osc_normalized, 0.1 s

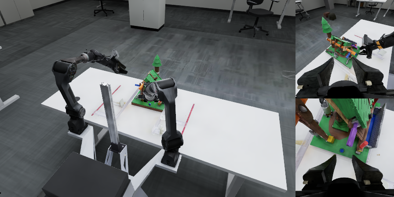R 342 -42 84, 46 16 -87, 34 -94 1, 46. L 365 156 275, 52 -63 -58, -79 -61 -5, 52. Camera -614 -423 926, 72 31 -62, 38 -92 -1

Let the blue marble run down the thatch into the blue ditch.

[0.000, 0.010, -0.007, 0.000, 0.000, 0.000, 0.11, -0.048, -0.051, 0.003, -0.041, -0.011, 0.054, -0.15]
